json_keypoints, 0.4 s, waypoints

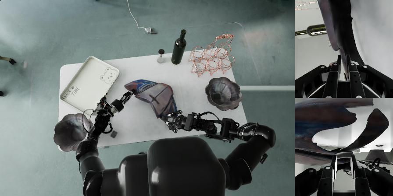R 286 -66 87, 37 80 -47, -92 39 -6, 27. L 477 120 76, 68 -71 -19, -3 23 -97, 14. Camera 74 49 1166, 31 -1 -95, -8 -100 -1
{"right": {"points": [241.9, -162.3, 144.4, 307.5, -75.5, 88.7, 264.8, -57.3, 86.1]}, "left": {"points": [396.1, 205.5, 98.2, 476.6, 123.9, 58.8, 477.6, 116.0, 92.2]}}

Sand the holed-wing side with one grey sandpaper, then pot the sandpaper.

{"right": {"points": [245.2, -165.7, 144.9, 299.0, -73.7, 88.9, 280.6, -65.8, 87.8]}, "left": {"points": [392.2, 205.3, 92.0, 471.7, 122.2, 56.2, 472.5, 117.1, 75.5]}}
